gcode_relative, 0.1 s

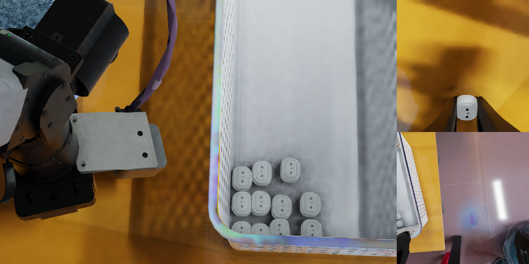R 273 -270 300, 45 1 -89, 2 -100 0, 90. L 204 181 14, 0 0 -100, -87 -50 0, 16. Camera 25 -6 770, 33 10 -94, 29 -96 0

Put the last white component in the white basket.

T2 G91 G1 X-3.3 Y-0.4 Z10.0 A0.1 B0.8 C1.0 S9.8
